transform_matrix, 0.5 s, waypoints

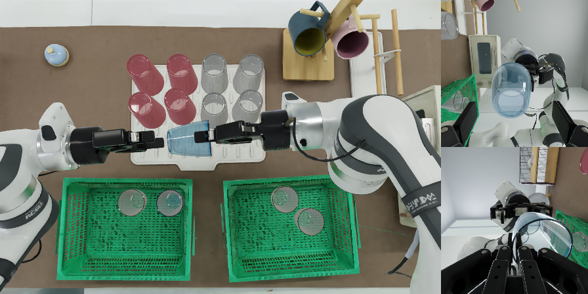R 531 11 332, -8 99 -8, 1 -8 -100, 7. L 530 95 305, 8 -100 1, -1 1 100, 88. Camera 453 -16 879, 11 -2 -99, -1 -100 2
right matrix: 0.997 0.007 -0.079 0.531 0.079 -0.076 0.994 0.011 0.001 -0.997 -0.076 0.332; gripper: 0.007
left matrix: 0.997 -0.006 0.080 0.530 0.080 0.013 -0.997 0.095 0.005 1.000 0.014 0.305; gripper: 0.088

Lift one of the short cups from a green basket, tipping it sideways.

right gripper: 0.000
left matrix: 0.996 -0.005 0.092 0.538 0.092 -0.007 -0.996 0.053 0.006 1.000 -0.007 0.301; gripper: 0.048
